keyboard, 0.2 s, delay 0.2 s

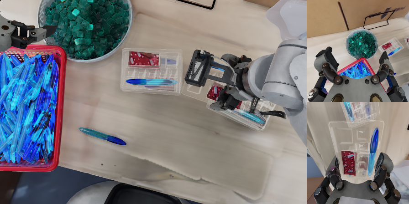R 154 814 170, -32 94 12, 34 -1 94, 107. L -251 694 296, 43 59 68, 86 -3 -52, 121. Camera 926, 0 99 16, 100 0 0

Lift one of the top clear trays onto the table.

R> d15 f14 s6 e1 x3
